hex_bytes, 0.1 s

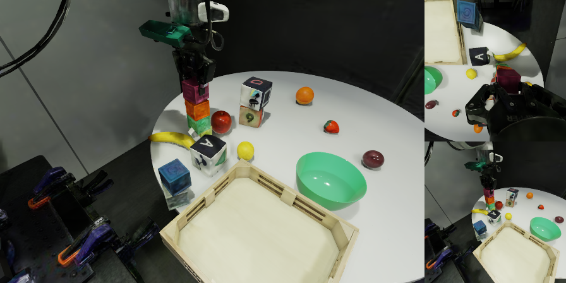R -53 278 540, 0 100 -1, -73 0 69, 49. Camera 474, -1 66 75, 100 2 0

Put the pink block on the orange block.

800800800800800800E77
